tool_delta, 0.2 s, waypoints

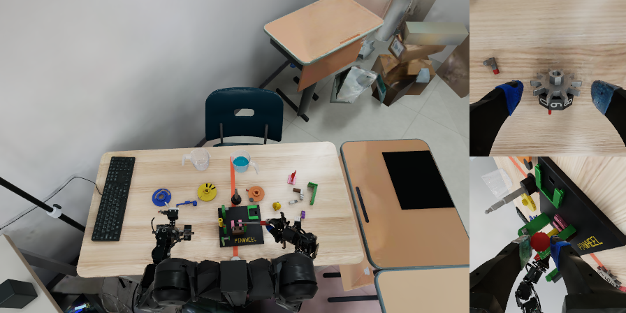R 116 1153 344, -68 51 54, 10 78 -61, 18. L -264 1206 328, 0 94 35, 100 0 -2, 72. Camera 1242, -1 87 50, 100 2 0

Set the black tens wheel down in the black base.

R500500500500500500486 L499499507500499501501
